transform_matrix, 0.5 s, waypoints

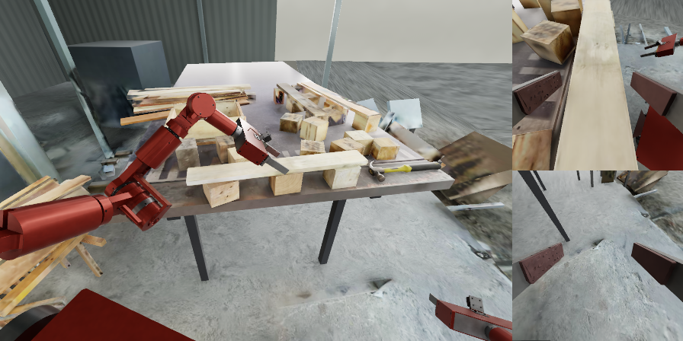R 599 -418 -221, 73 -2 -69, -1 -100 2, 94. L 690 159 106, 39 -65 -65, -86 -51 0, 93. Base. Head 20 35. Camera 103 21 488, 77 29 -57, 35 -94 0
right matrix: 0.688 -0.007 0.726 0.599 0.010 -1.000 -0.020 -0.418 0.726 0.021 -0.688 -0.221; gripper: 0.094
left matrix: 0.333 -0.859 0.389 0.690 -0.559 -0.512 -0.652 0.159 0.759 0.000 -0.651 0.106; gripper: 0.093
base: 0.000 0.000 0.000
head: 0.350 0.608

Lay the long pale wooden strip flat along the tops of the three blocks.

left matrix: 0.334 -0.860 0.387 0.675 -0.559 -0.511 -0.653 0.182 0.759 0.002 -0.651 0.161; gripper: 0.094
head: 0.348 0.607
